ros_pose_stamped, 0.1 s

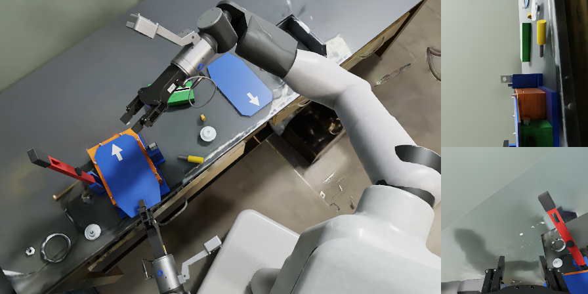R 475 -124 329, 19 97 -13, 78 -23 -58, 49. L 434 -3 65, 78 -62 0, 0 1 -100, 29. Camera 193 22 965, 16 -28 -95, -87 -49 0
right_pose: {position: {x: 0.4755, y: -0.1244, z: 0.3294}, orientation: {x: -0.698, y: -0.276, z: -0.355, w: 0.558}}
right_gripper: {position: 0.0495}
left_pose: {position: {x: 0.4336, y: -0.0029, z: 0.0655}, orientation: {x: -0.306, y: 0.639, z: -0.635, w: 0.308}}
left_gripper: {position: 0.0287}

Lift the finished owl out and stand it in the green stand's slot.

right_pose: {position: {x: 0.4401, y: -0.1576, z: 0.3052}, orientation: {x: -0.689, y: -0.198, z: -0.323, w: 0.618}}
right_gripper: {position: 0.0504}
left_pose: {position: {x: 0.4335, y: -0.0031, z: 0.0654}, orientation: {x: -0.307, y: 0.639, z: -0.635, w: 0.308}}
left_gripper: {position: 0.0300}
